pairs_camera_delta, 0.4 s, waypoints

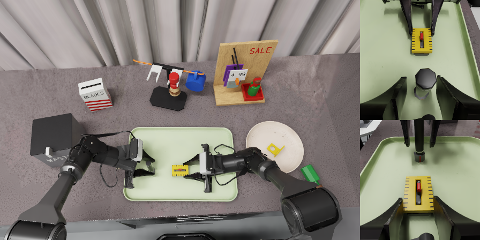R 25 170 845, -89 22 40, -1 -89 47, 37. L -100 157 826, 72 34 61, -2 88 -47, 38. Camera 848, -2 -46 -89

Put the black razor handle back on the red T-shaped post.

R: grip=-10 | L: position x=+4 y=+2 z=+1 rotation rx=+0.0 ry=+0.7 rz=+0.7 grip=-1
